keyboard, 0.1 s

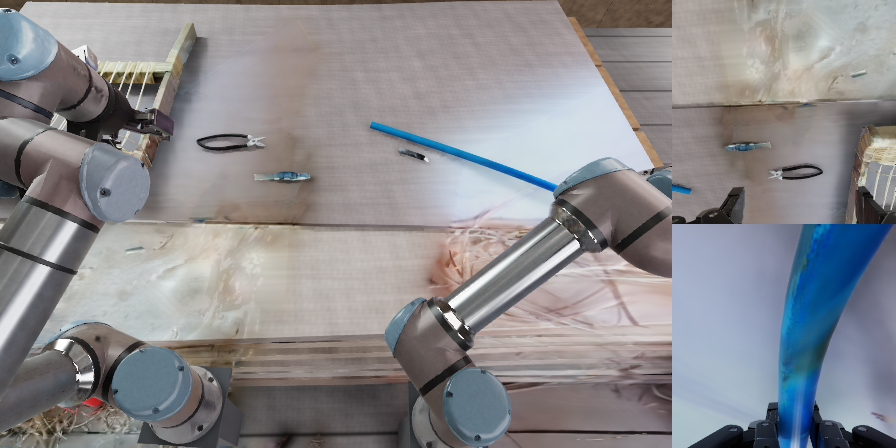R 747 979 752, -51 78 36, -48 9 -87, 26. L -336 537 539, 3 88 47, -100 0 6, 88. Camera 1063, 2 84 55, 100 -2 0

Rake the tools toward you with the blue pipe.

R> a5 f1 w10 k1 x26
